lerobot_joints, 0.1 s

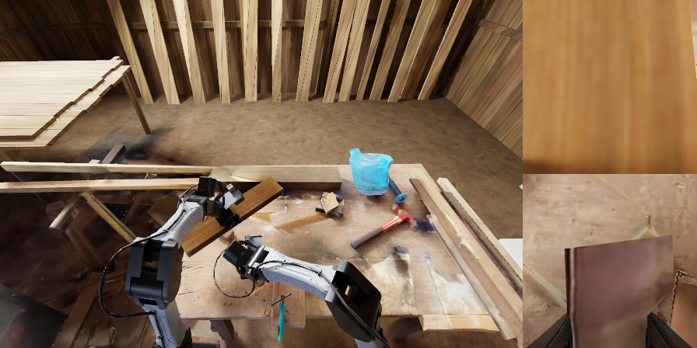R joints 61 116 87 -45 22 49, 268 76 78, 44 4 -90, 15 -99 3, 43. L joints -4 105 80 -34 25 39, 446 178 144, 44 -45 -78, -76 -65 -5, 85. Camera -81 28 899, 70 5 -71, 6 -100 -1
{"right_j1.pos": 61.2, "right_j2.pos": 115.9, "right_j3.pos": 86.7, "right_j4.pos": -45.2, "right_j5.pos": 21.7, "right_j6.pos": 49.1, "right_grip.pos": 44, "left_j1.pos": -3.7, "left_j2.pos": 104.9, "left_j3.pos": 79.8, "left_j4.pos": -34.0, "left_j5.pos": 25.0, "left_j6.pos": 39.5, "left_grip.pos": 87}

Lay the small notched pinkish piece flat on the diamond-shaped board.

{"right_j1.pos": 53.1, "right_j2.pos": 111.6, "right_j3.pos": 88.6, "right_j4.pos": -46.0, "right_j5.pos": 18.5, "right_j6.pos": 40.6, "right_grip.pos": 37, "left_j1.pos": -3.7, "left_j2.pos": 104.9, "left_j3.pos": 79.8, "left_j4.pos": -34.0, "left_j5.pos": 25.0, "left_j6.pos": 39.5, "left_grip.pos": 44}
